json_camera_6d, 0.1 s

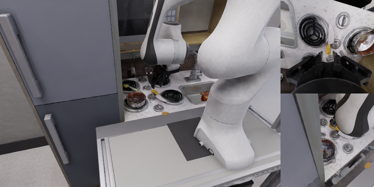R 90 -48 876, -10 70 71, -89 26 -38, 38. Camera 588, 0 -82 -57
{"arm": {"position": [0.090, -0.048, 0.876], "rotation": [0.452, 0.668, -0.591, -0.887, 0.263, -0.380], "gripper": 0.038}}

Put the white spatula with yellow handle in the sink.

{"arm": {"position": [0.084, -0.042, 0.882], "rotation": [0.429, 0.683, -0.592, -0.898, 0.248, -0.365], "gripper": 0.038}}
